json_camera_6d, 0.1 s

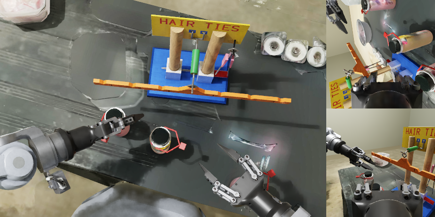R 104 103 863, -67 -61 44, 72 -67 16, 58. L -63 21 928, 80 -30 53, -49 18 85, 37. Camera 1134, 0 -22 -98
{"right": {"position": [0.104, 0.103, 0.863], "rotation": [-0.197, -0.423, -0.884, 0.720, -0.674, 0.162], "gripper": 0.058}, "left": {"position": [-0.063, 0.021, 0.928], "rotation": [0.351, 0.937, 0.007, -0.495, 0.179, 0.850], "gripper": 0.037}}

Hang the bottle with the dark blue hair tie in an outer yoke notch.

{"right": {"position": [0.104, 0.104, 0.863], "rotation": [-0.196, -0.423, -0.885, 0.720, -0.675, 0.162], "gripper": 0.058}, "left": {"position": [-0.072, 0.026, 0.922], "rotation": [0.246, 0.968, 0.043, -0.604, 0.119, 0.788], "gripper": 0.038}}
